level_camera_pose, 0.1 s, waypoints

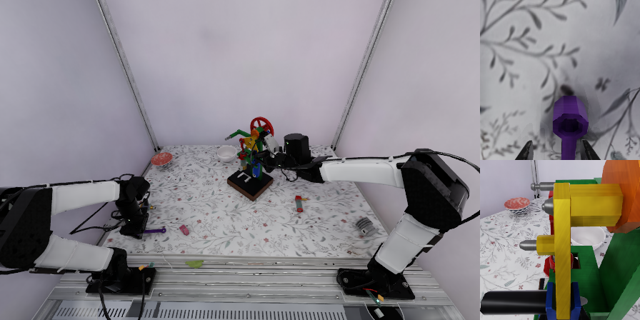R 64 438 556, -69 31 65, 68 0 73, 18. L -403 643 342, -10 99 -5, -14 3 99, 36. Camera 666, -1 64 77, 100 2 0
R516609389431531565568500573018 L399661335490599495486503599036

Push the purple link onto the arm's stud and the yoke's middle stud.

R516610389431532565568500573015 L399662337489599499487500599035
